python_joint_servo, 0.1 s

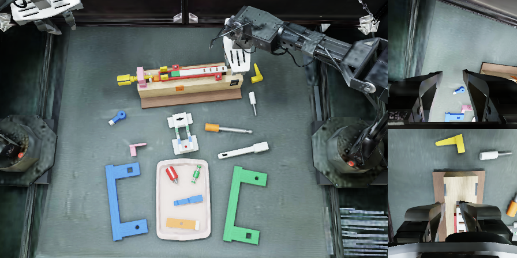R joints -37 15 7 1 67 138, 244 -127 110, 1 1 -100, -100 -9 -1, 20. L joints 58 -9 14 0 79 -48, 274 298 228, 9 -6 -99, 27 -96 8, 29. Camera -180 -17 993, 25 -1 -97, 1 -100 1
right.servo_j([-0.645, 0.256, 0.115, 0.019, 1.175, 2.415])
right.gripper.move(0.020)
left.servo_j([1.021, -0.160, 0.243, 0.006, 1.382, -0.839])
left.gripper.move(0.029)

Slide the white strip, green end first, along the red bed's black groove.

right.servo_j([-0.622, 0.299, 0.061, 0.017, 1.195, 2.433])
left.gripper.move(0.030)
